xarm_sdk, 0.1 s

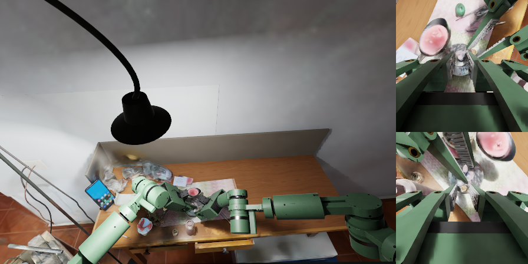R 471 -1 51, 24 35 -91, 82 -58 0, 26. L 495 34 61, 21 -45 -87, -91 -42 0, 22. Base. Camera 111 -1 903, 71 0 -70, -1 -100 -1
right.set_servo_cartesian([471.5, -0.7, 50.9, -179.9, -25.1, 54.7])
right.set_gripper_position(259)
left.set_servo_cartesian([495.3, 33.9, 61.1, 180.0, -29.7, -65.1])
left.set_gripper_position(224)
base.move(0.0, 0.0, 0.0)

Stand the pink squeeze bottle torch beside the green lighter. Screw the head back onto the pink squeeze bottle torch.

right.set_servo_cartesian([469.3, -1.6, 54.1, -179.9, -25.0, 54.8])
right.set_gripper_position(267)
left.set_servo_cartesian([495.1, 35.6, 65.4, 180.0, -29.7, -65.1])
left.set_gripper_position(240)
